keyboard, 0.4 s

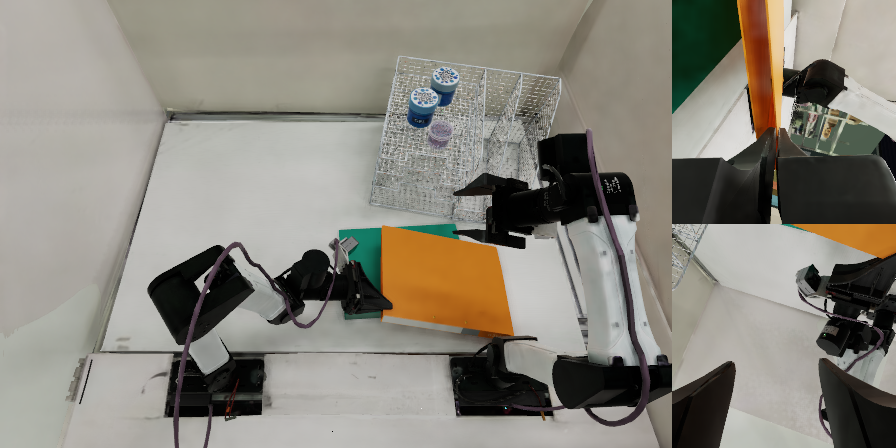R 227 644 398, -47 81 35, -8 36 -93, 68. L 100 855 303, 96 26 10, 25 -96 7, 2. Camera 953, -1 86 51, 100 1 0

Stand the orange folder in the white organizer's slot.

L> a67 r55 w39 k14 q3 l3 x2
